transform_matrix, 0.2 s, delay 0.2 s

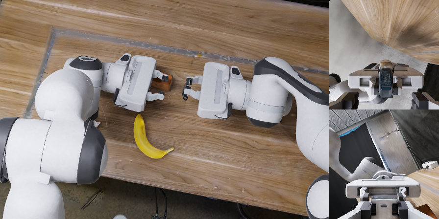R 581 3 182, 0 100 1, 90 0 -43, 27. L 570 78 164, -1 -100 0, 91 -1 -43, 60. Camera 155 -5 1285, 30 5 -95, 18 -98 0
right matrix: 0.429 0.903 -0.001 0.581 -0.004 0.003 1.000 0.003 0.903 -0.429 0.005 0.182; gripper: 0.027
left matrix: -0.425 0.905 -0.005 0.570 -0.001 -0.006 -1.000 0.078 -0.905 -0.425 0.003 0.164; gripper: 0.060

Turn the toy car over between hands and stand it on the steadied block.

right matrix: 0.434 0.901 -0.003 0.579 0.000 0.004 1.000 0.003 0.901 -0.434 0.002 0.181; gripper: 0.000
left gripper: 0.061
